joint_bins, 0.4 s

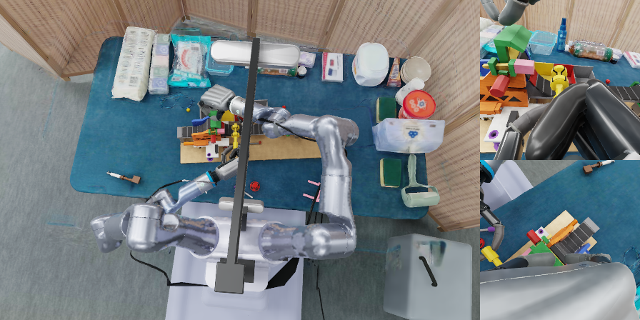R joints 99 -77 11 -80 -49 14 0, 407 140 210, -41 32 -86, 57 82 4, 12, tips -10 102 112, -23 122 132, -28 81 85, -45 82 78, -63 85 73. L joints 3 -108 -31 -96 160 33 87, 326 41 150, 91 4 -40, 9 -99 12, 15, tips -6 94 115, 14 115 144, 16 84 79, 34 89 74, 51 87 66. Camera -70 -10 1304, 29 3 -96, 9 -100 0

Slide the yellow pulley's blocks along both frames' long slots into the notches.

128 128 128 128 128 128 128 27 128 128 128 128 128 128 128 128 128 128 128 128 128 128 128 120 120 129 149 119 134 169 0 128 128 128 128 128 128 128 128 128 128 128 128 128 128 128
